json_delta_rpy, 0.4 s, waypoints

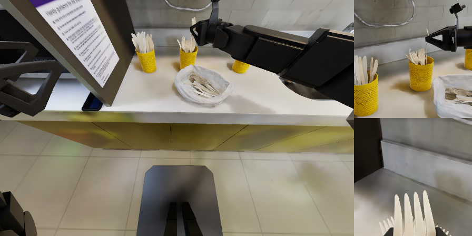R 752 -49 195, 80 59 -12, 59 -81 -2, 25. L 395 266 266, 82 -57 4, -57 -82 0, 99. Base. Camera 218 26 363, 51 -1 -86, 0 -100 1

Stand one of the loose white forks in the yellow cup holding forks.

{"right": {"position": {"x": -2.0, "y": -2.0, "z": -22.0}, "rotation": {"roll": 0.2, "pitch": 0.5, "yaw": 0.1}, "grip": 0.18}, "left": {"position": {"x": -0.1, "y": 0.8, "z": -0.1}, "rotation": {"roll": -0.4, "pitch": 0.7, "yaw": 0.4}}}
